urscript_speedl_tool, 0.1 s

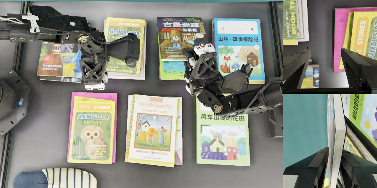R 120 683 297, -30 40 86, -3 90 -43, 8. L -124 701 241, 6 99 -14, 0 -14 -99, 39. Camera 809, -2 97 25, 100 2 0

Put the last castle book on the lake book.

speedl(in_tool([0.013, 0.021, 0.015, 0.00, 0.00, 0.00]), a=5) # right
rq_move(255) # right
speedl(in_tool([0.000, 0.000, 0.000, 0.00, 0.00, 0.00]), a=5) # left
rq_move(94) # left
